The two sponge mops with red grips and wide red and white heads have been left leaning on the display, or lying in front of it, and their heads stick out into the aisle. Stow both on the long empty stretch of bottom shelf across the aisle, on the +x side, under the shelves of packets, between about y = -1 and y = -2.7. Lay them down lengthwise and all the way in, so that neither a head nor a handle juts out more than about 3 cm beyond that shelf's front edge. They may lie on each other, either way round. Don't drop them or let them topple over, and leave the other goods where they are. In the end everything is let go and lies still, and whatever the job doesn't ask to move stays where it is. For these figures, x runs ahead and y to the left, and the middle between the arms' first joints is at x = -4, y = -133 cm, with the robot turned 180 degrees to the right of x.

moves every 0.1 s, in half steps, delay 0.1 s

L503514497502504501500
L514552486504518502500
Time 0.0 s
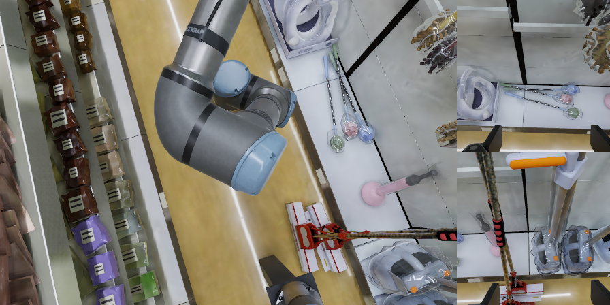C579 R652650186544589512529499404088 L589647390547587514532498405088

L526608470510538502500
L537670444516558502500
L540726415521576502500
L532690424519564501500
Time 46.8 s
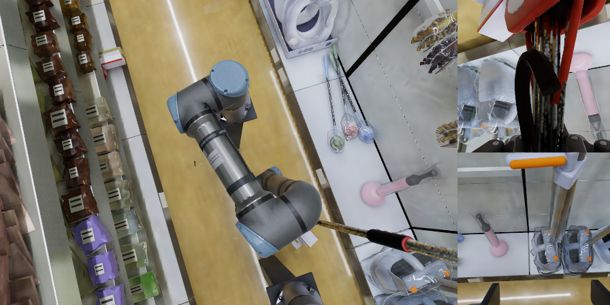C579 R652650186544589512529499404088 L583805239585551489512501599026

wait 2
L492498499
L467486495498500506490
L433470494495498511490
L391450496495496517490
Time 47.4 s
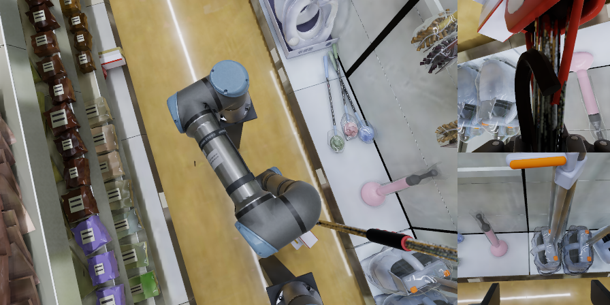C579 R652650186544589512529499404088 L582804238585551489512501599026

L350430506495494522490
L315412527496492524490
L295398555497490523490
L286388586499488519490
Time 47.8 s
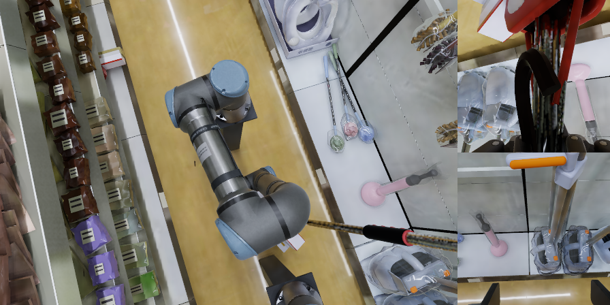C579 R652650186544589512529499404088 L563795239580559489509505599026

L335412578499490513490
L345410600501490509490
L361412613501492507490
L372412624500492504490
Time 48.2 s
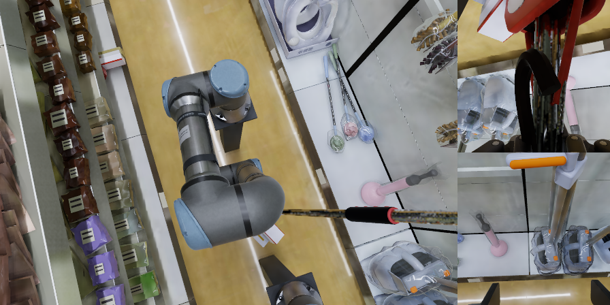C579 R652650186544589512529499404088 L544785247577563492505506600026

L390420623501492503490
L418436602
L448458572
L471476544
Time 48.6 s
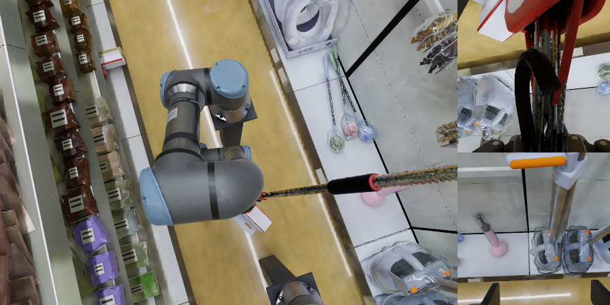C579 R652650186544589512529499404088 L529774262576564495502506600026

L485488524
L493496512
L497498507
hold
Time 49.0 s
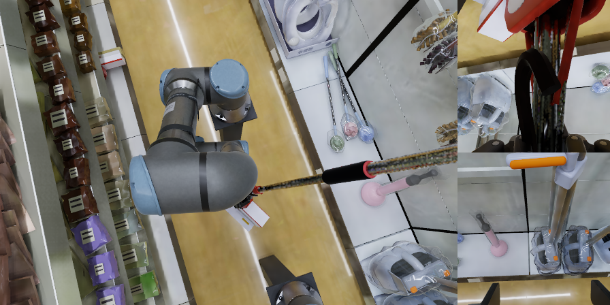C579 R652650186544589512529499404088 L527773265577564495501506600026

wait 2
L496502500501502498490
L484502496501506498490
L464502492501514498490
L441504486501522498490
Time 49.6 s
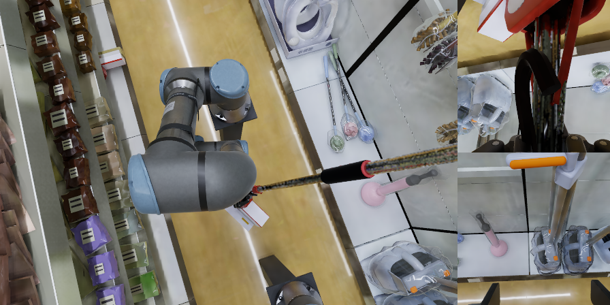C579 R652650186544589512529499404088 L526773265577564494503506600026

L414504482502532496490
L387506479502540496490
L362506481500550494490
L339506487500558494490
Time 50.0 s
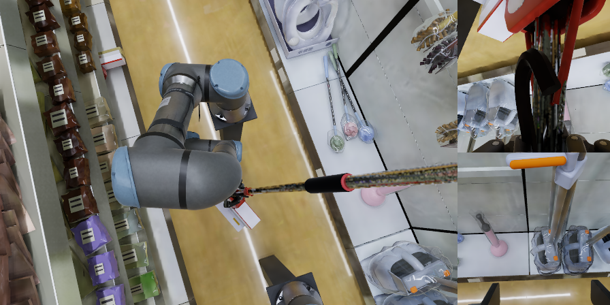C579 R652650186544589512529499404088 L515773263576563484516505598026

L319506498499564493490
L300506512499572493490
L289506529497576492490
L278508548497582492490
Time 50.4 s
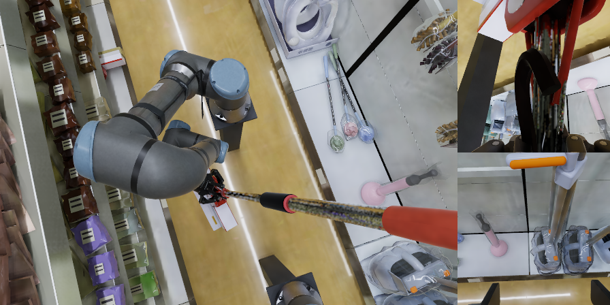C579 R652650186544589512529499404088 L496773262572561466539505592026

L275508571497584492490
L275508592496588494490
L281508614494588493490
L290506633494590493490
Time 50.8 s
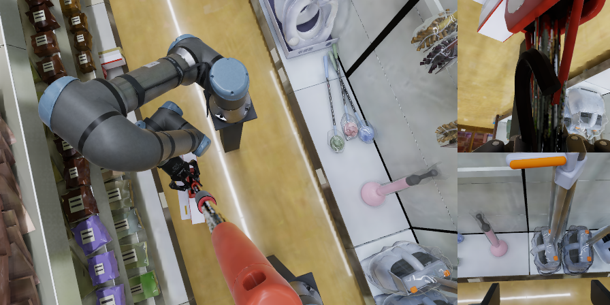C579 R652650186544589512529499404088 L466774271555558440572504570026

L304506652493590495490
L321506668493590495490
L341506678493588495490
L362506685493584497490
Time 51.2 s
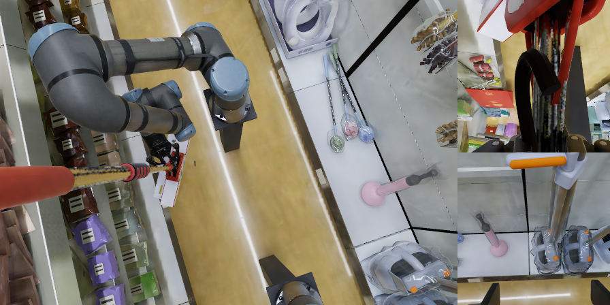C579 R652650186544589512529499404088 L445774286533555424590504542026

L383506687493580497490
L404506683492574499490
L425506674492570499490
L441506662494562500490
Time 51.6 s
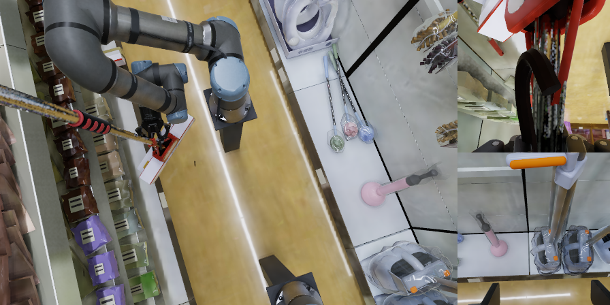C579 R652650186544589512529499404088 L428775311503552415600503506026

L457504645494556500490
L470504624496546500490
L480504600496538500490
L487504573497526501490
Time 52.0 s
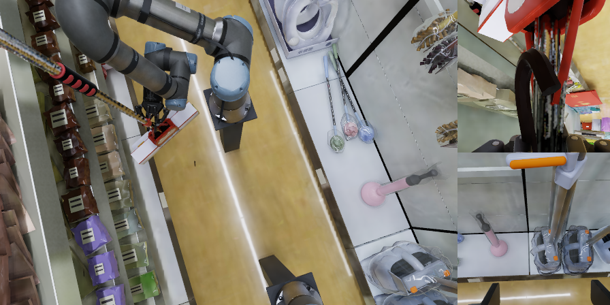C579 R652650186544589512529499404088 L423775326486550415599503486026

L491502546498518499490
L495502526498510499490
L497502512
L500502506
